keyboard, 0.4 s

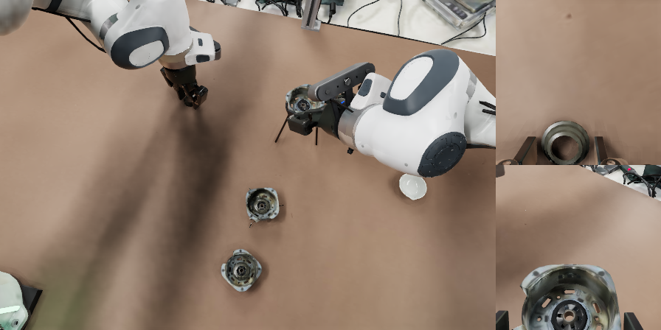R 135 611 407, -35 66 67, 88 0 47, 87. L -162 746 516, 0 100 0, 81 0 -59, 49. Camera 757, 0 92 39, 100 0 0

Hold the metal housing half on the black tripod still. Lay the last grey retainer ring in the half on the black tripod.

L> x1
